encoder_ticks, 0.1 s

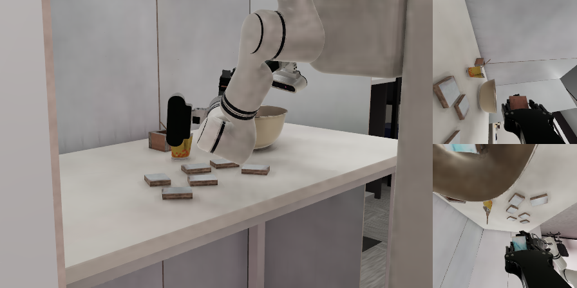R joints 31 95 -113 -52 123 67 67, 352 -43 176, 9 91 -41, -99 3 -15, 41. L joints 1 -129 -72 -39 31 -66 72, 341 -5 172, 67 -73 12, -15 2 99, 61. Camera -524 913 326, 68 -70 -21, -72 -70 0
2401,3132,757,1459,3450,2815,2810,41,2054,575,1229,1599,2403,1295,2869,61

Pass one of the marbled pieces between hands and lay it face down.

2400,3132,757,1459,3450,2815,2810,33,2025,575,1261,1607,2352,1319,2887,63
